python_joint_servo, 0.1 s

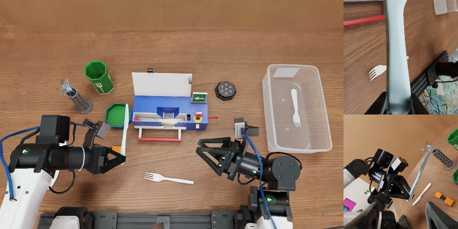R joints -4 33 16 23 -75 56, 186 -102 272, 34 94 2, 60 -19 -78, 45. L joints 0 60 48 -67 50 11, 177 120 184, 10 -77 -63, -31 -63 72, 22. Camera 53 -32 861, 35 1 -94, -1 -100 -1
right.servo_j([-0.066, 0.582, 0.280, 0.405, -1.307, 0.985])
right.gripper.move(0.045)
left.servo_j([0.005, 1.052, 0.842, -1.167, 0.876, 0.187])
left.gripper.move(0.022)

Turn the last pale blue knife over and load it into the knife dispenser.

right.servo_j([0.065, 0.806, 0.256, 0.711, -1.344, 1.236])
right.gripper.move(0.046)
left.servo_j([-0.133, 0.918, 0.718, -0.872, 1.113, -0.133])
left.gripper.move(0.015)
